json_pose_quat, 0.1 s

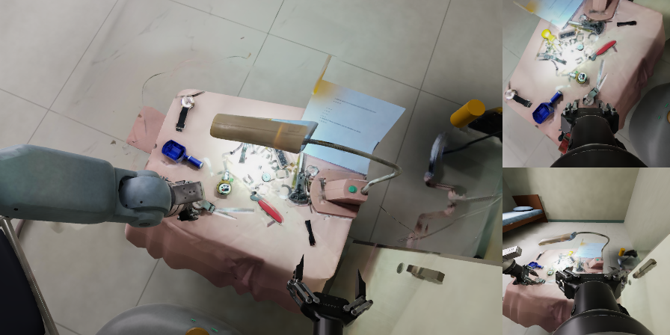R 427 -200 234, 82 14 -55, 15 -99 -2, 104. L 461 127 16, 22 -10 -97, -83 -54 -13, 51. Camera 357 -67 949, 25 10 -96, 38 -93 0
{"right": {"position": [0.427, -0.200, 0.234], "rotation": [0.045, -0.878, -0.059, -0.473], "gripper": 0.104}, "left": {"position": [0.461, 0.127, 0.016], "rotation": [0.008, -0.869, 0.480, -0.123], "gripper": 0.051}}

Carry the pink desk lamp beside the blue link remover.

{}
